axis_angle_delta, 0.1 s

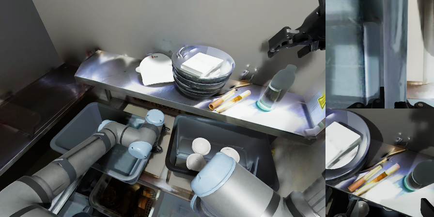R 374 -356 733, 50 0 -87, 2 -100 1, 87. L 359 76 169, 6 15 -99, -37 -92 -16, 10. Camera -91 1 974, 69 0 -72, 2 -100 2

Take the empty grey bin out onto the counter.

left position: 0.0 0.0 0.0; gripper: 0.5
